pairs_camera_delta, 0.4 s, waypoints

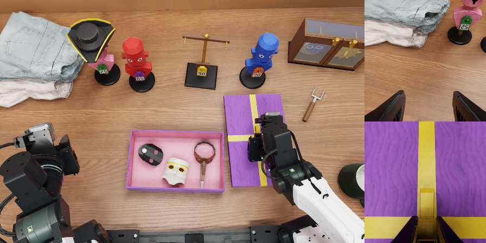R 218 43 867, -4 -34 94, 100 -3 4, 16. L -293 46 720, -17 -58 80, 98 -20 7, 42. Camera 899, 0 -33 -94

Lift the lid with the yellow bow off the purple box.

R: position x=+11 y=+11 z=+23 rotation rx=+0.3 ry=+1.9 rz=+3.2 grip=-16 | L: position x=+0 y=+0 z=+0 grip=+1
